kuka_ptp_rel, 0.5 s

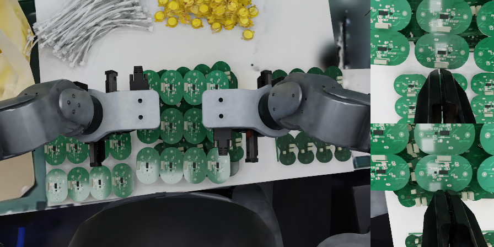R joints -57 -64 60 -36 43 59 31, 193 -77 60, 0 40 -92, 100 -5 -2, 0. L joints -76 68 -80 -33 -52 50 -27, 201 67 66, -1 -40 -92, -100 0 1, 0. Camera 100 -2 726, 15 -1 -99, -6 -100 0

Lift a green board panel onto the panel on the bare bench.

R: PTP_REL {A1 -2.43, A2 9.45, A3 -1.21, A4 0.64, A5 3.86, A6 8.80, A7 -5.61}
L: PTP_REL {A1 2.40, A2 8.82, A3 -1.64, A4 -0.98, A5 4.83, A6 -7.50, A7 -4.50}
